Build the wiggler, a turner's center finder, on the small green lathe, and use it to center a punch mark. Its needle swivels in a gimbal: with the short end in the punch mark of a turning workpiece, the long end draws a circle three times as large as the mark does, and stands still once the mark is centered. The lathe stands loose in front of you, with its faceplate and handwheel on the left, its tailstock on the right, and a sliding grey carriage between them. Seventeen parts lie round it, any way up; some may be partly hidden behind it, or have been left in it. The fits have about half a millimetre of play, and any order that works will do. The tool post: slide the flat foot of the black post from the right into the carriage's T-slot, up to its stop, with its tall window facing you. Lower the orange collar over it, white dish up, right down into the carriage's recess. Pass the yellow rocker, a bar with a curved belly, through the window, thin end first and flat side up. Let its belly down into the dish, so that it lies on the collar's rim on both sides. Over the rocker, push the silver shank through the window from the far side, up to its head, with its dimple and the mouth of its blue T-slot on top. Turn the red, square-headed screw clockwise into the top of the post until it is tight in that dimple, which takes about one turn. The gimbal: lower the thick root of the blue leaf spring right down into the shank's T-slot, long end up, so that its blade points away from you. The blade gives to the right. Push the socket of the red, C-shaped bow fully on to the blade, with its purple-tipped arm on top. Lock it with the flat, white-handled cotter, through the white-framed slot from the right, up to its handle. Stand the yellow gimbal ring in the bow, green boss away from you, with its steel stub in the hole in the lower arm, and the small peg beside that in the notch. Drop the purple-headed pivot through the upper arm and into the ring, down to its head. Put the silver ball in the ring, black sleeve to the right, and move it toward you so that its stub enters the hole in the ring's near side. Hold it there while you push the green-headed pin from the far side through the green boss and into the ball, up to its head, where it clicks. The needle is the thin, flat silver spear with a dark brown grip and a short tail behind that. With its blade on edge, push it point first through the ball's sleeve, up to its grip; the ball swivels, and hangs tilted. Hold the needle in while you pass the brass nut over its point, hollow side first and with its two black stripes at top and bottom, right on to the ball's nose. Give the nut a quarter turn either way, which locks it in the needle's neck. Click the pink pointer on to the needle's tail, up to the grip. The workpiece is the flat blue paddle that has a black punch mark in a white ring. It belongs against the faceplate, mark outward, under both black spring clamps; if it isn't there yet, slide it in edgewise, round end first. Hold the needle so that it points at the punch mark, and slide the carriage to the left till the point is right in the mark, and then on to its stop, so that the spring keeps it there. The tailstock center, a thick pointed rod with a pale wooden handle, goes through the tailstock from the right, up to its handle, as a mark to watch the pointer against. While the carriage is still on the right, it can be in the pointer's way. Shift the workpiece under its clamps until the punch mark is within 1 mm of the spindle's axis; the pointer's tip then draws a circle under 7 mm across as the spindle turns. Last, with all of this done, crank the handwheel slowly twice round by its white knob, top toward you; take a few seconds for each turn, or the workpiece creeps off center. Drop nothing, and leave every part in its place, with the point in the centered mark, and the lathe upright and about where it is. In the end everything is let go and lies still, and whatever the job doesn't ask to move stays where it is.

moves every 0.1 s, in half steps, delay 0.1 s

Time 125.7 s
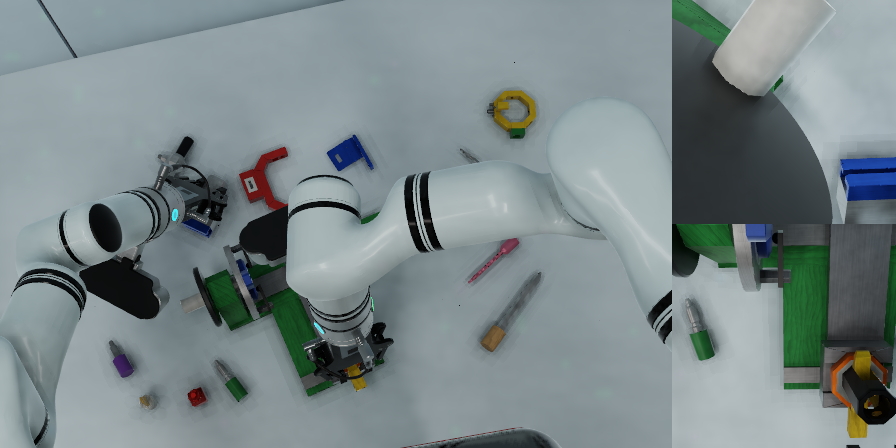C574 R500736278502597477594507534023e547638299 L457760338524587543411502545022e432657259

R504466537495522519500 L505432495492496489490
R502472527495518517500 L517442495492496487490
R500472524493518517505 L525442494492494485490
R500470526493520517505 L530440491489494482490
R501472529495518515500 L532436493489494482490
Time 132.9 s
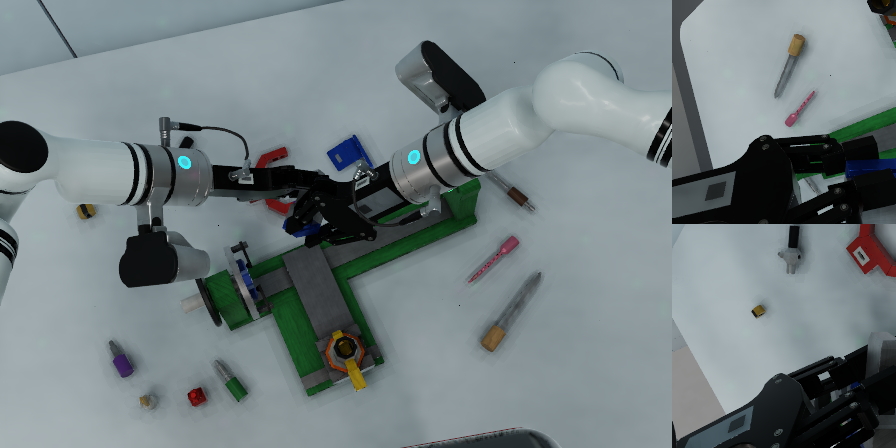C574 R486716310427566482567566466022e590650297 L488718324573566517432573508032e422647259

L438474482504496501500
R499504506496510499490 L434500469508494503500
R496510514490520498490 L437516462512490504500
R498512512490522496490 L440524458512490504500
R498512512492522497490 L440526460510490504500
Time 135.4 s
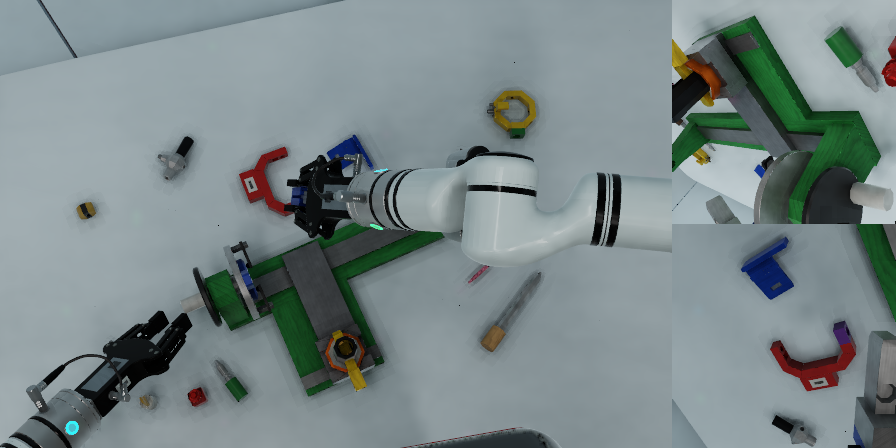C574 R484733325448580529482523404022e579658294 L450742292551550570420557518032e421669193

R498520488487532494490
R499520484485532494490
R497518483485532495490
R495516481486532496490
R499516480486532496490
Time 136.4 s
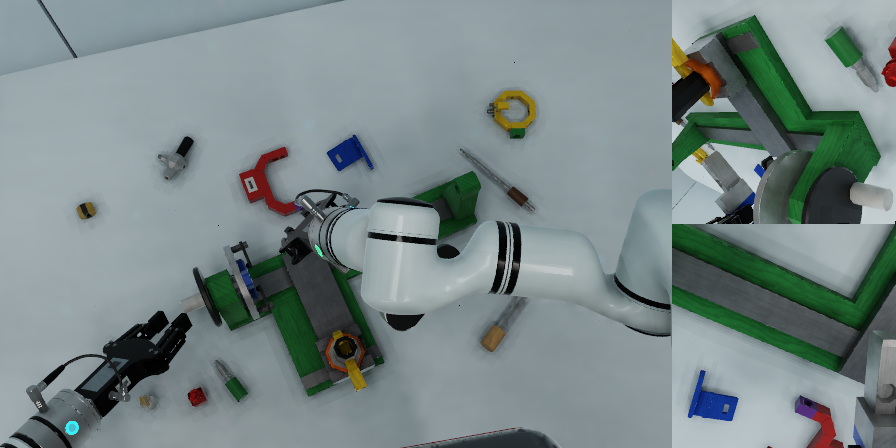C574 R485741319474591532430505429022e560666287 L450742292551550570420557518032e421669193

R500516474485532495490e460480508
R501514480487530494490
R503514480487530494490
R500514476486526496490
R499510482490520496490e477482506
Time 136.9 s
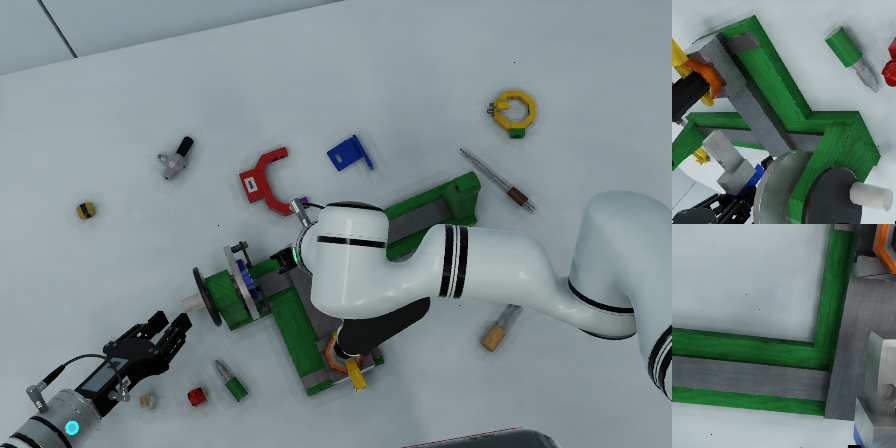C574 R486746314487596526412501453022e551664287 L450742292551550570420557518032e421669193

R503506484496510497490e492480515
R501498492
R505498495
R506502489498502500490
R510502489e504486513
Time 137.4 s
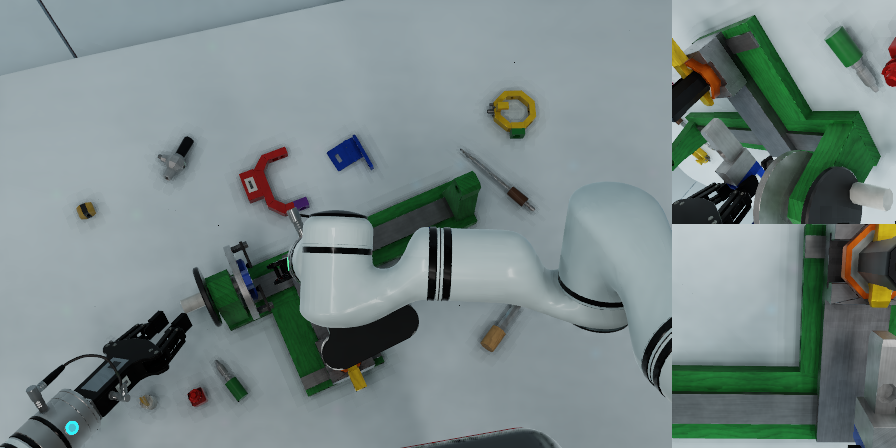C574 R486747311489597524409500460022e549661288 L450742292551550570420557518032e421669193

R507502493e503482517
R500496502
R499496504
hold
hold
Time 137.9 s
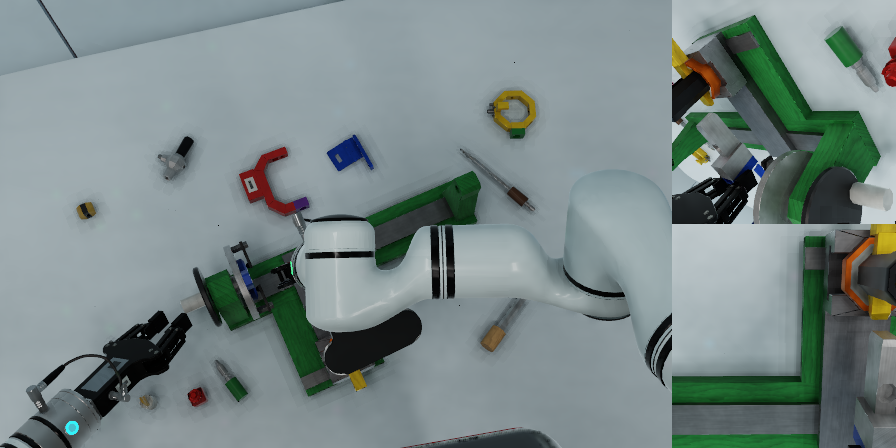C574 R487747309490597523408500460022e549660290 L450742292551550570420557518032e421669193

hold
R503500496
R501498492499500504490
R503500494
R504502501e503494507
Re497492506
R497498504
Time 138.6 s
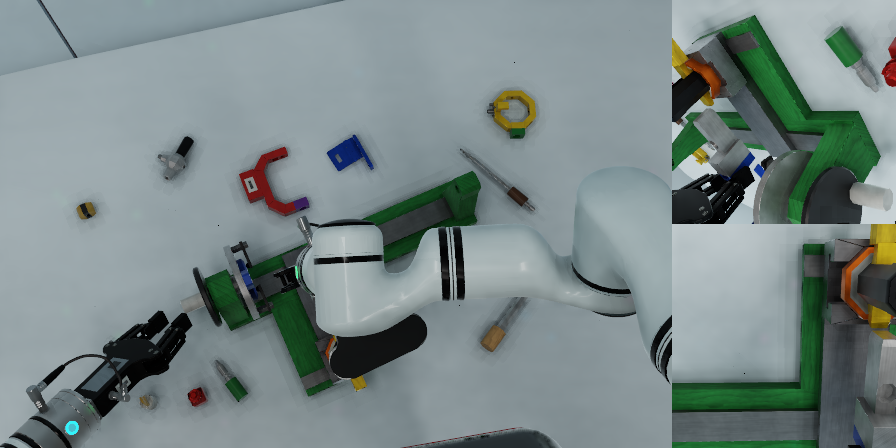C574 R488747308488597523408498460022e551660290 L450742292551550570420557518032e421669193

hold
R500500500
R501500496
R501500494
R505500493e498486510
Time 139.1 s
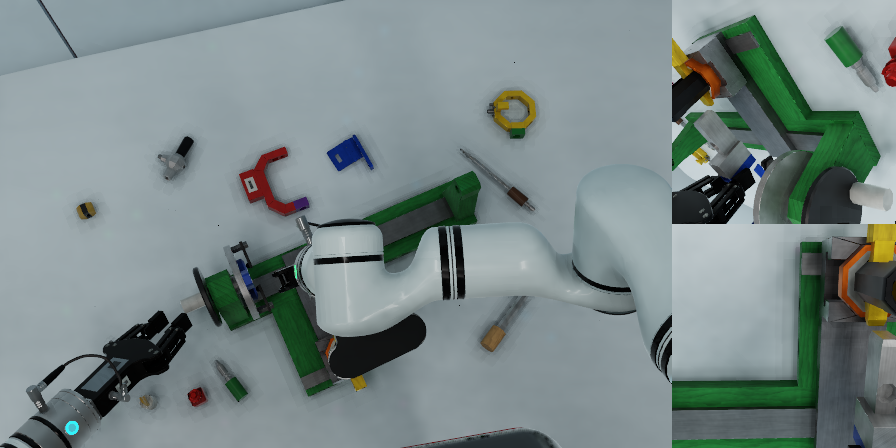C574 R487747308488597523408498460022e551659291 L450742292551550570420557518032e421669193

R505500493e498484512
R500496498
R503498494
R506500489
R508502487
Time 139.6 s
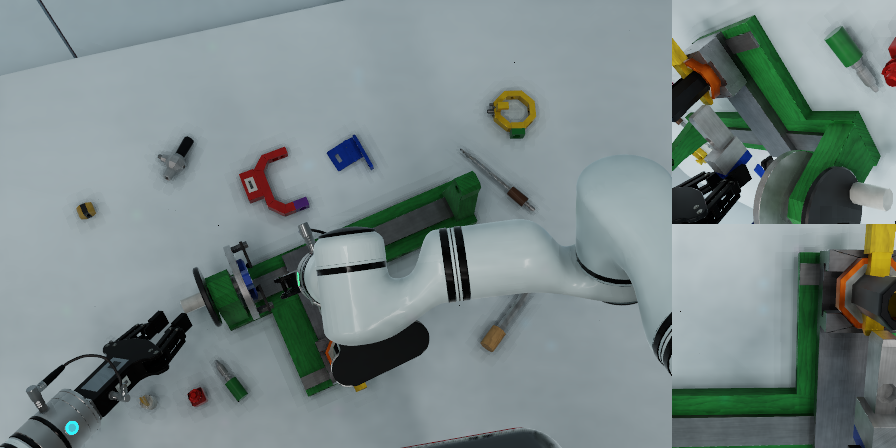C574 R488747306488597523408498460022e551657292 L450742292551550570420557518032e421669193

R508502487e499488508
R507502493e496484510
R503496494
R504498490
R504500490
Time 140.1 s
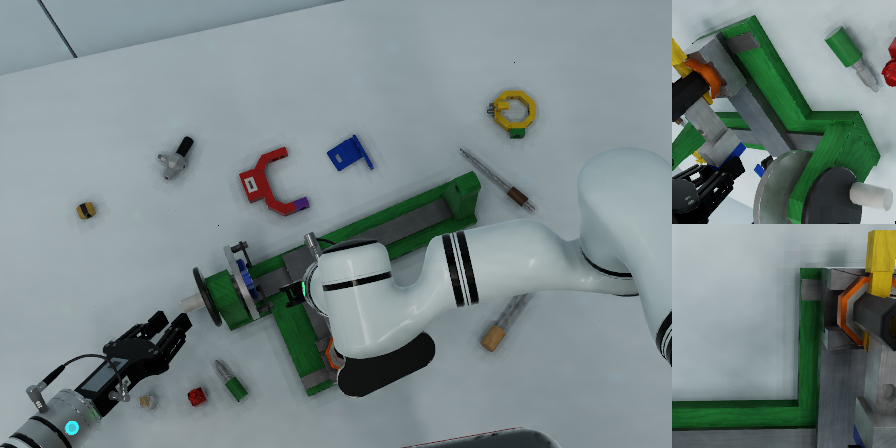C574 R490747304488596524408498460022e552656293 L450742292551550570420557518032e421669193

R506504487502500498490
R509508483504500501490e497494504
R505506485e497490506
R500500500500500500490
R500500500
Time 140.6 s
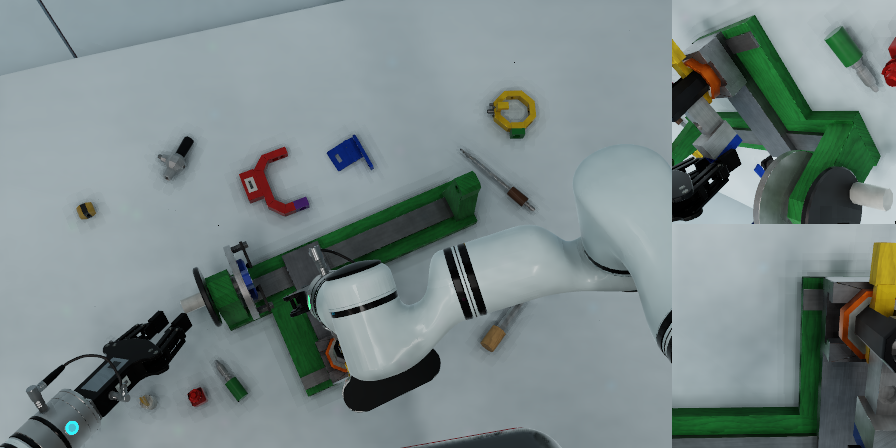C574 R491747302488596525408499461022e552655294 L450742292551550570420557518032e421669193

hold
hold
hold
R501500496
R501500494
R501500494
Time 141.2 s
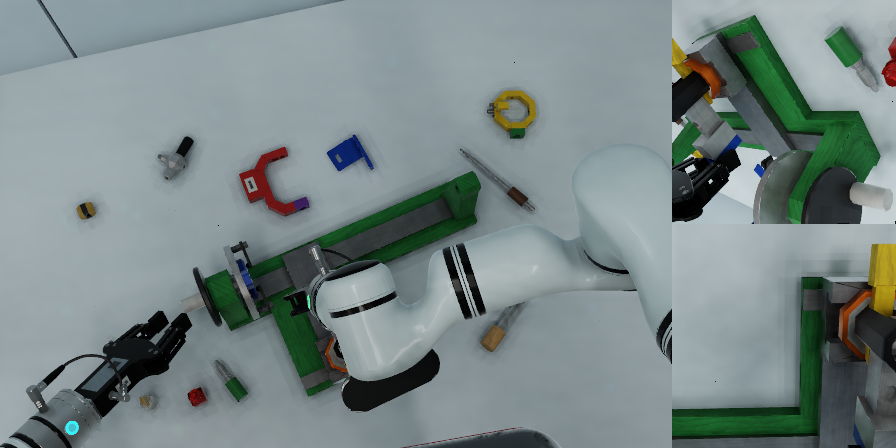C574 R491747302488596526408499461022e551655294 L450742292551550570420557518032e421669193

R501502492
R504502488
R506502485e499492506
R507502483e499490506
R507496481496498499490
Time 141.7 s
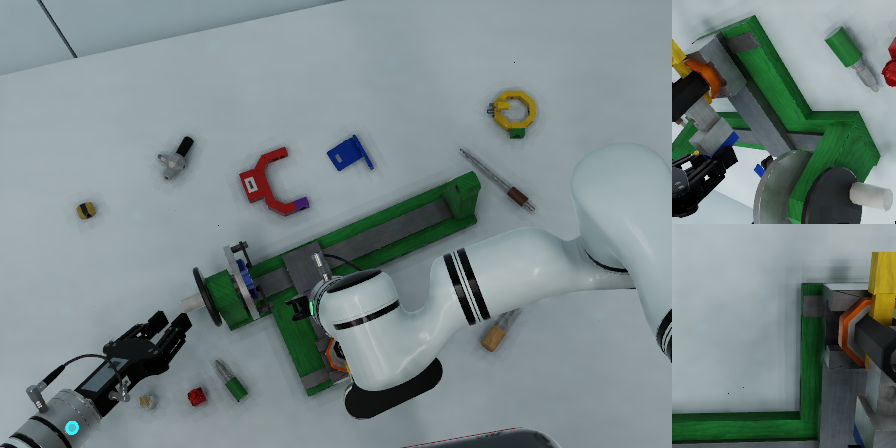C574 R491747300488596527408499461022e551655294 L450742292551550570420557518032e421669193

R506488487494498497490
R506490491
R503496492504500501490
R501508492508502503490
R500518486504500499490
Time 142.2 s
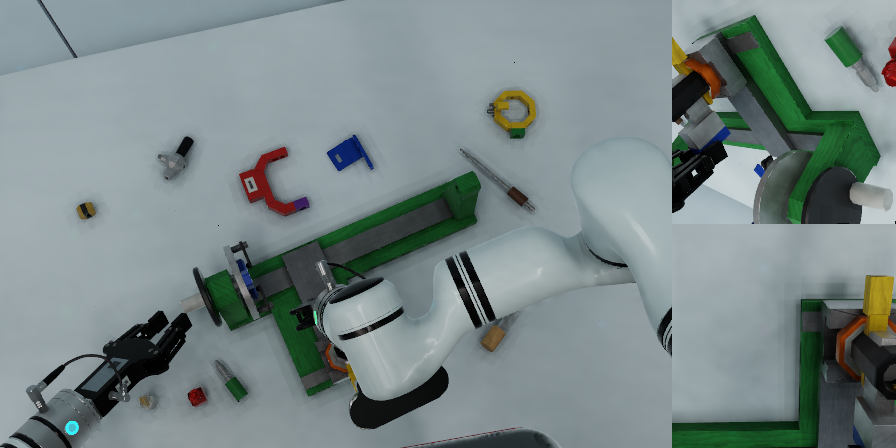C574 R492746298488596527408499461022e551653295 L450742292551550570420557518032e421669193

R503512478495500495490e482494497
R506496477489500494490e487478508
R500500500500500500490
R500500500500500500490
hold
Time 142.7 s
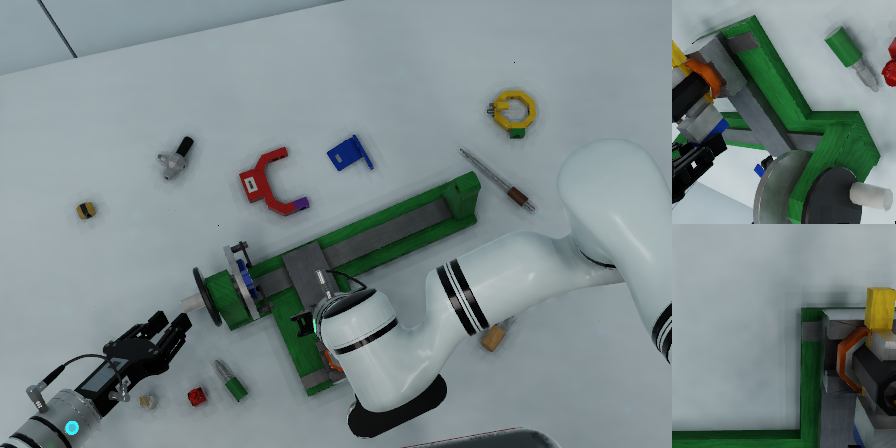C574 R493747296490596526408501461022e549652295 L450742292551550570420557518032e421669193

hold
hold
hold
hold
R500502500
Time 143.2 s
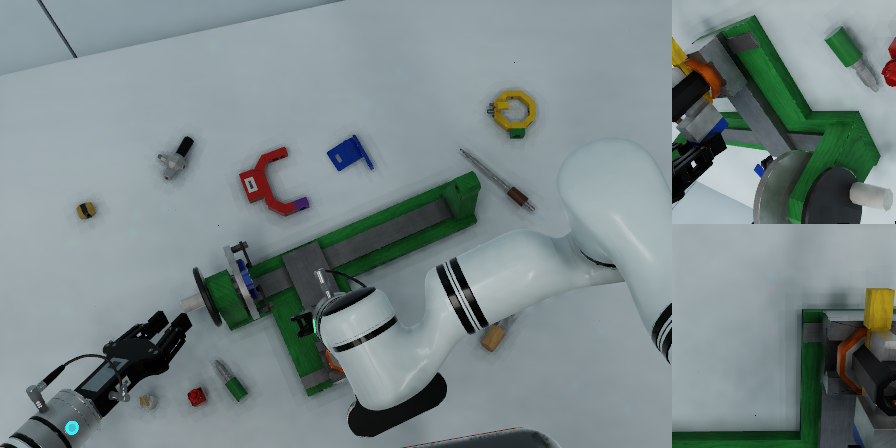C574 R493747296490596526408501461022e549652295 L450742292551550570420557518032e421669193

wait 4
R501500496
R503500492
R504500488
R506506487
R503506492
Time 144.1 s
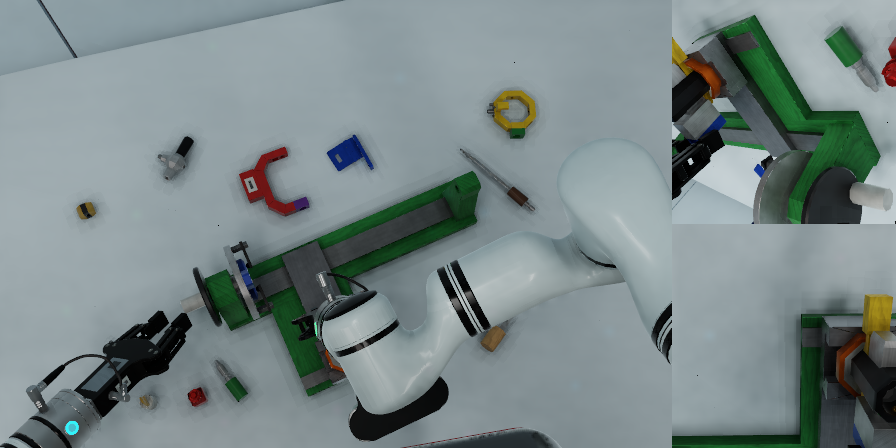C574 R493747295490596526408501462022e549652295 L450742292551550570420557518032e421669193

R503504492
R500500500
hold
hold
hold
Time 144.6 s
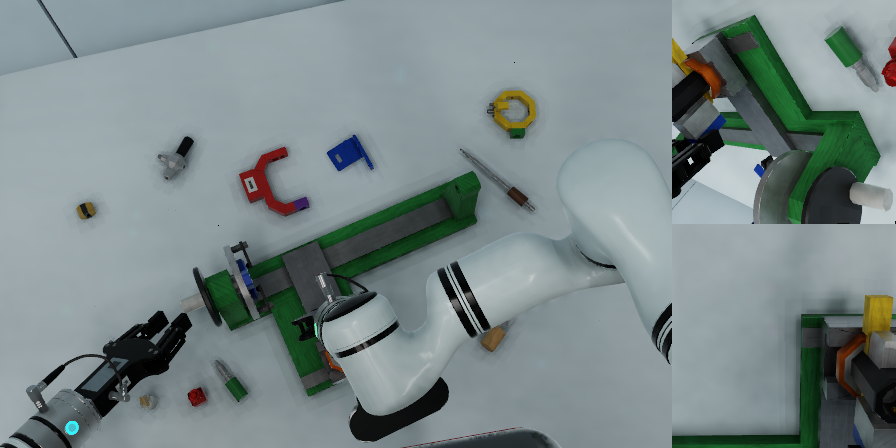C574 R493747295490596526408501461022e549652294 L450742292551550570420557518032e421669193

hold
hold
R500498500
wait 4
R501498496
R503500492
R503500494
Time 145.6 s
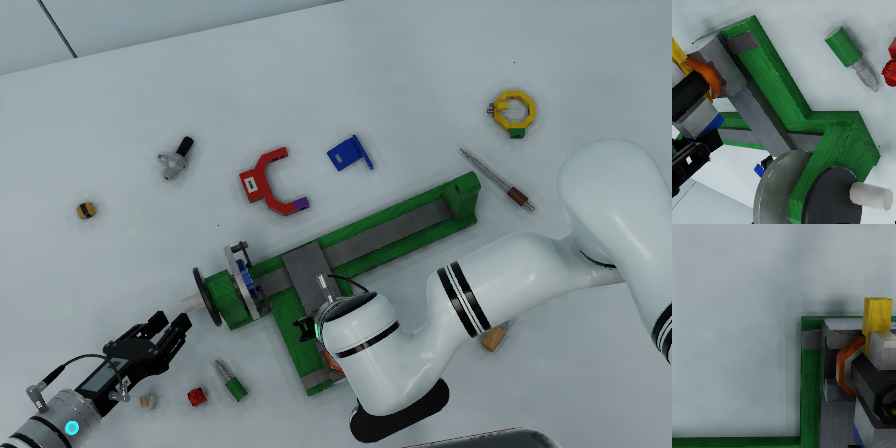C574 R494747294490596525408501461022e549652295 L450742292551550570420557518032e421669193

hold
hold
hold
R500502500502500500514 L497500493489492492500
R500502500500500500511 L494502485478482484500
R500500500500500500508 L489504478474482484500
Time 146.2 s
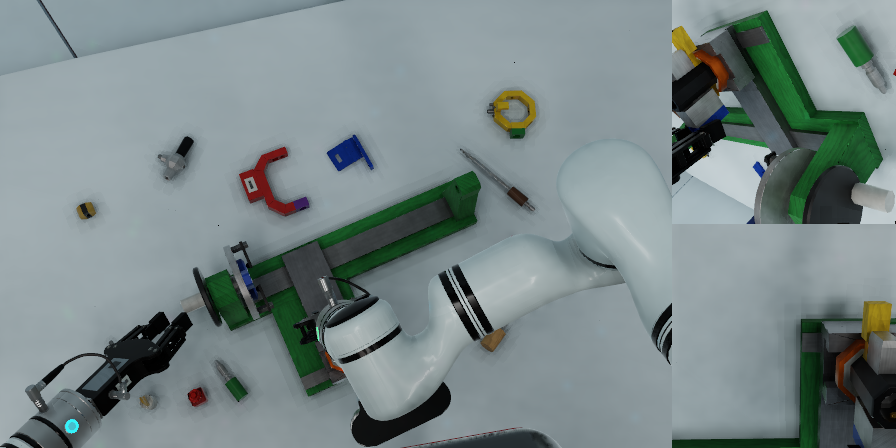C574 R494747294490596526408501461027e549652295 L450742292550551570422562510032e421668192

L487506478474482484500
R503474496 L487504482474482484500
R506450489 L489504480474480484500
R526448502 L489502482478482486500
R549458520 L491502482480484487500
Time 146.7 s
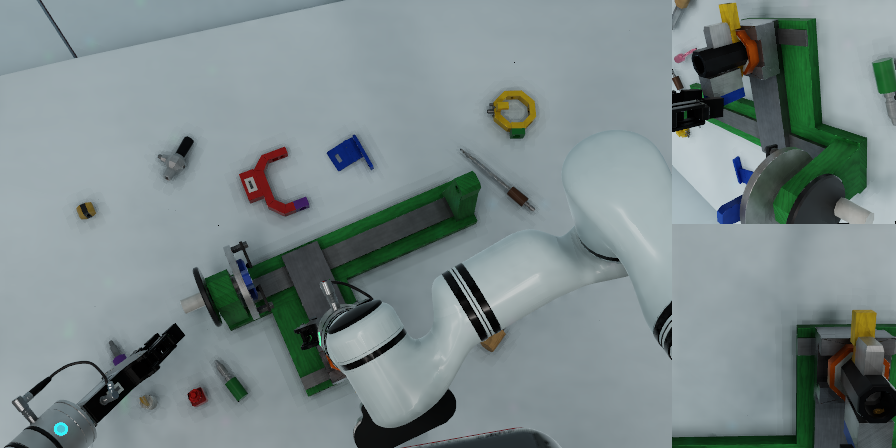C574 R495741292489596525408500461031e550650296 L448743287547559566435574480032e415662190

R550470526 L492502487483490489500
R552476529 L492502489485492492500
R558476530 L491500491485488490500e490488500
R565478535 L494500489483488489500e492488499
R565476537 L494502487483488489500
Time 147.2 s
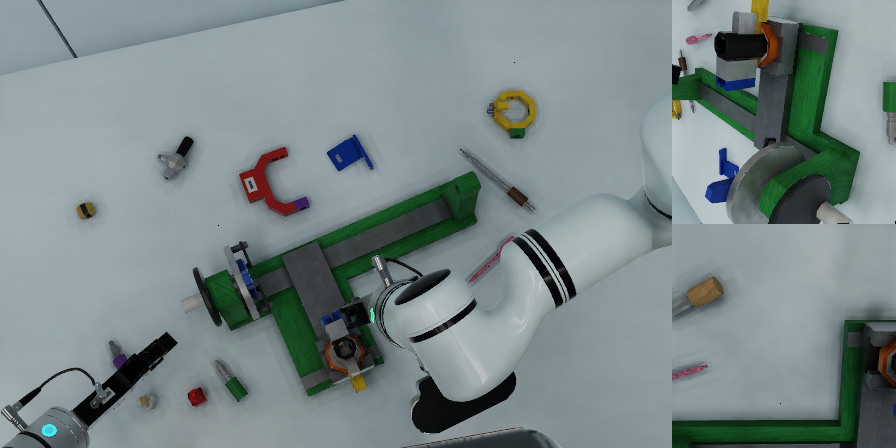C574 R508733297490596525408500461031e563645301 L446743284546564562448576461032e411658190

R565476535 L494502487483488489500
R565476535 L494502487483488489500
R541486523 L492502487480486487500
R515496510 L491502482477482482500
L490500484477482482500
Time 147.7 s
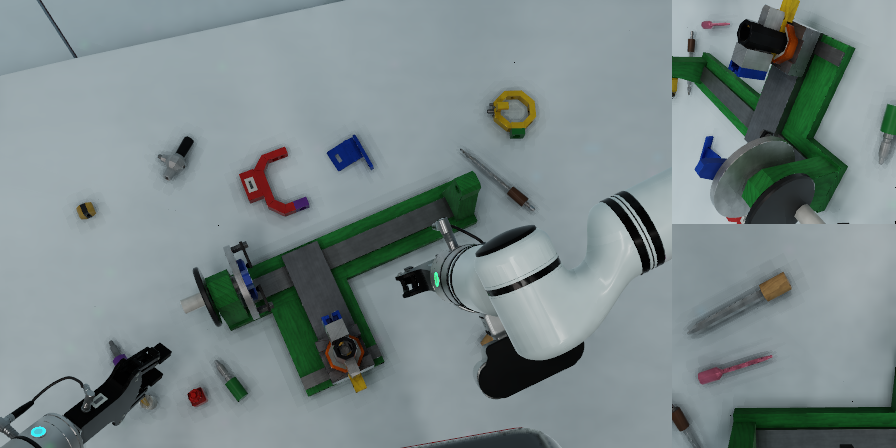C574 R521729303490596526408501462031e577639304 L445744280547568556468572439032e408653192

L491502482475482482500
L491502482474482484500
L489502482474482484500
L489502482475482482500
L489502482475482482500
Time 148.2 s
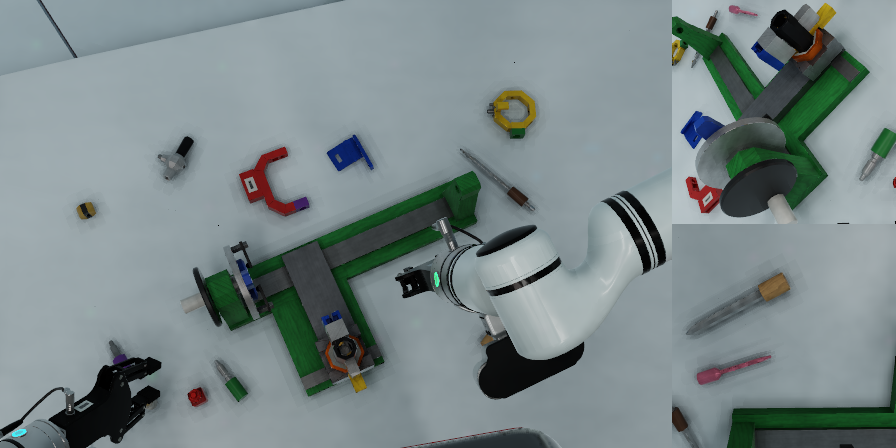C574 R521729303490596526408501461031e577639304 L443745275550572548493558419032e403648196

L493502483475482482500
L493502483475482482500
L491502482475480482500
L491500482475480482500
L491500482475482482500
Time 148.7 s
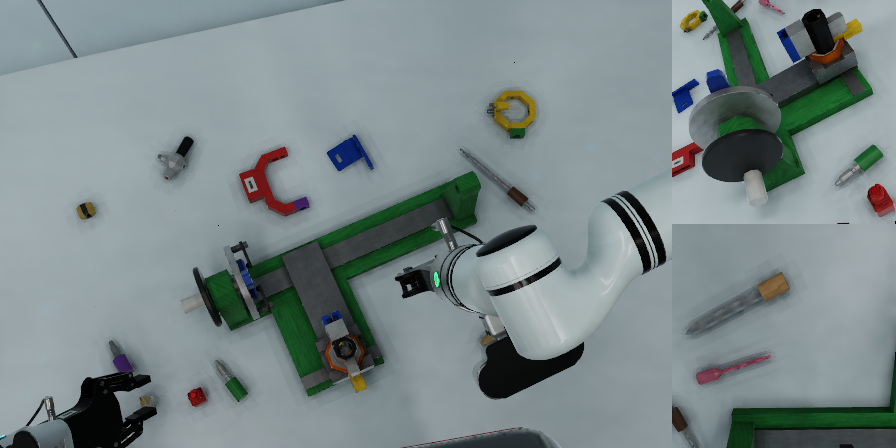C574 R521729303490596526408501462031e577639304 L442745270555573540519536409032e401646200

L490500484477482482500
L492500487478484484500e501506508
L494502487480486487500
L500502488484488487500
L500500490486488488500
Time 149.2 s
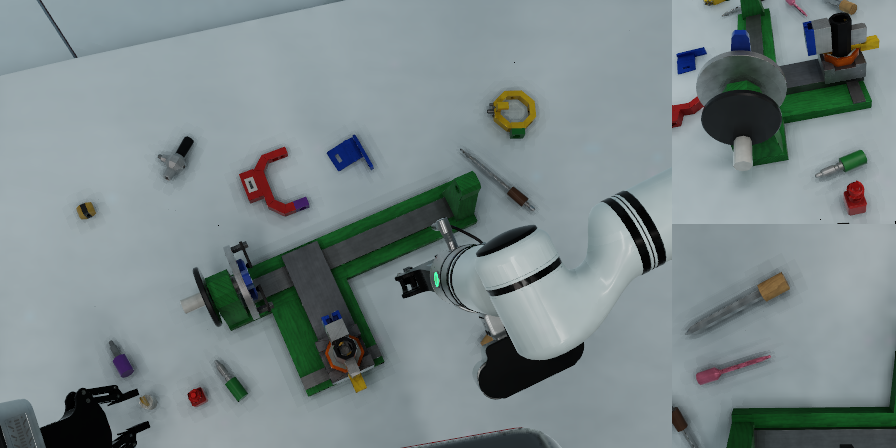C574 R521729303490596526408501462031e577639304 L439746266560572534537514408032e401646203

L500500490486488488500
L500502490484488487500
L501500494489494492500
hold
hold
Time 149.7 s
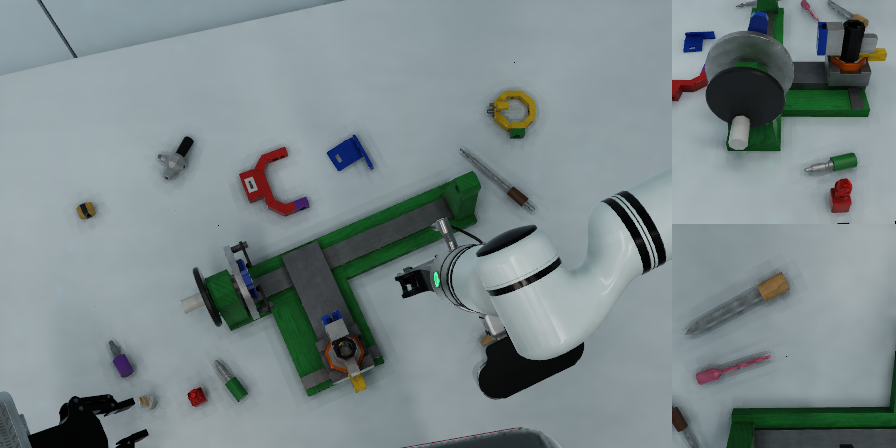C574 R521729303490596526408501462031e577639304 L439746264563571532544501410032e401648205

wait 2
L515518506
L532536515
L545544521
L543544523
L526526514
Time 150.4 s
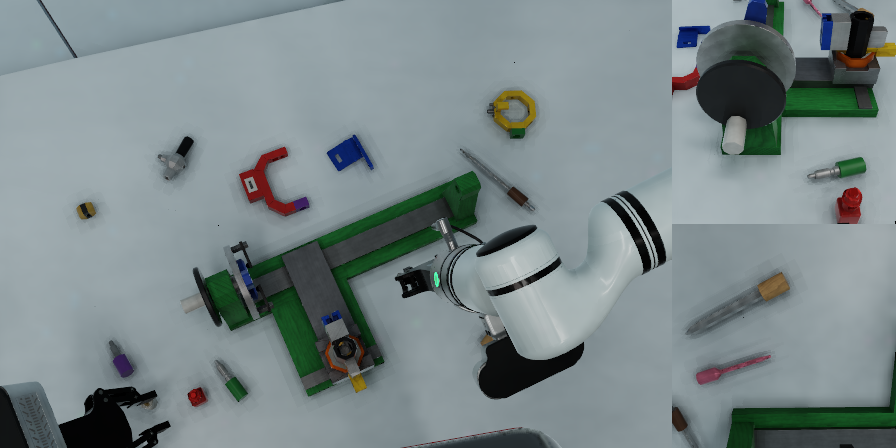C574 R521729303490596526408501462031e577639304 L445753267563571532544501410032e403652208

L525522510
L522526512
L527524510
L515514508
L511512506
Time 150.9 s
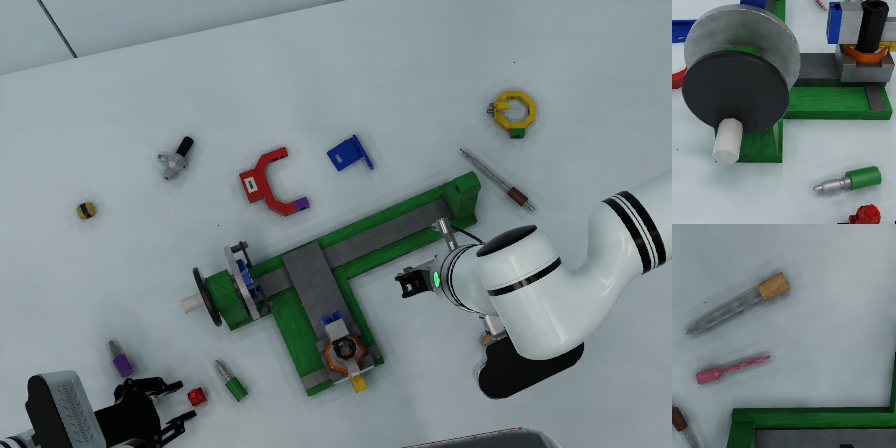C574 R521729303490596526408501462031e577639304 L451759270563571532544501410032e406658211

L511514506
L514514504
L512510504
L510508504
L508510503
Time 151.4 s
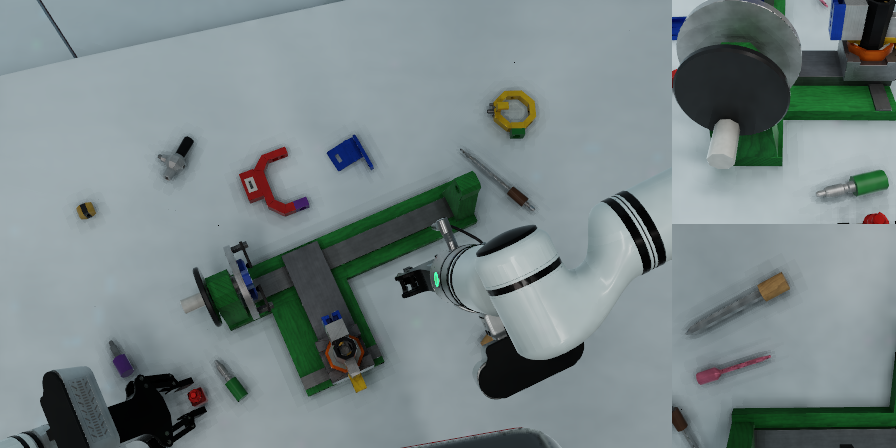C574 R521729303490596526408501462031e577639304 L453762271563571532544501410032e408660213

L508510503
L510510504
L508506503
L504504501
hold
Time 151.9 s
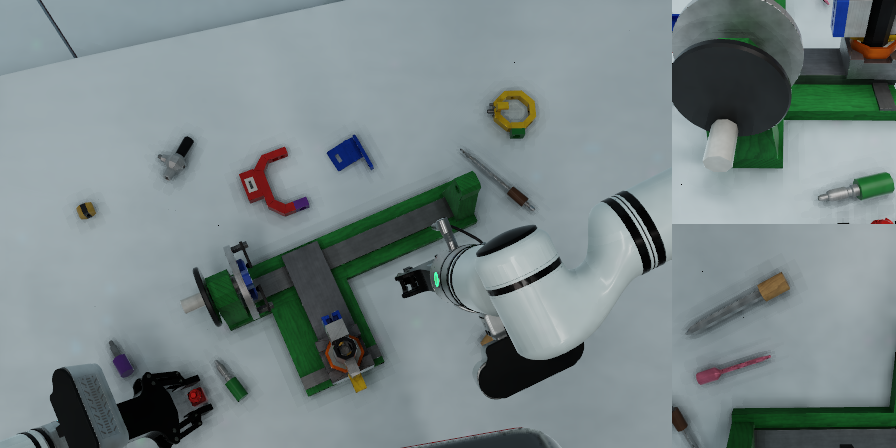C574 R521729303490596526408501462031e577639304 L455764272563571532544501410032e409662214

L502500500500502500468
L502500500500502500468
L502500500500500500482
L500500498500500500483
L500500498500500500483
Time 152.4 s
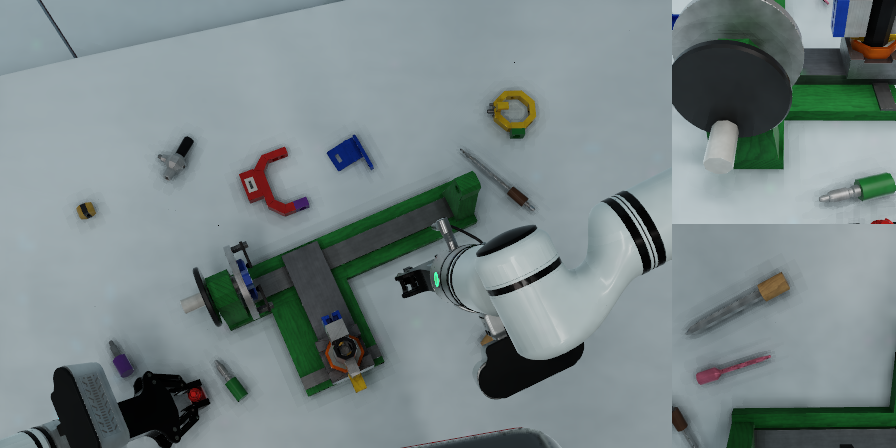C574 R521729303490596526408501462031e578639304 L455764272563571532544501410018e409661214

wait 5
R497494508504484501500 L498472500
R492488515510470504500 L494442497496498497490
R495486521514468504500 L494432501485490494490
R495488521512466502500 L501436504477482490490
R493488521512466502500 L512434512476482488490
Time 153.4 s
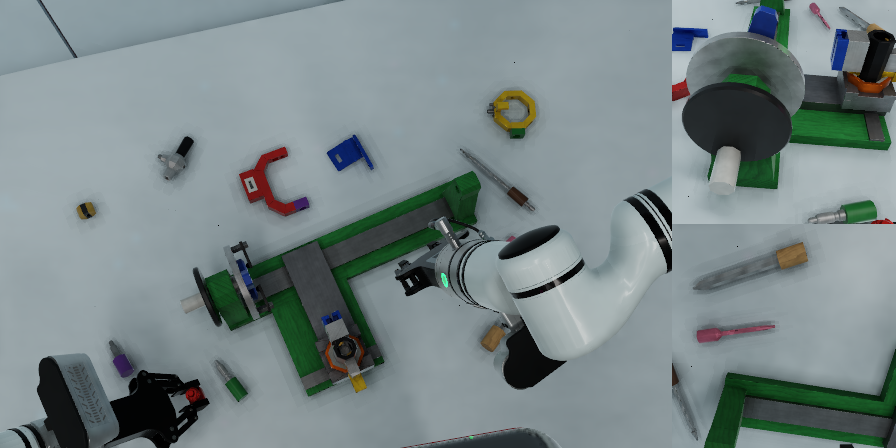C574 R519727306481594529420503440031e582636304 L457751272565570529550489414018e403652213

R493486521512466504500 L513438510474482488490
R495488519512466504500 L512438514476482488490
R496488524514468504500e540488490 L512440512476482488490e486460512
R497488522512468502500e538490490 L514440512474482488490e488464510
R495488517512468502500 L517440511474482486490
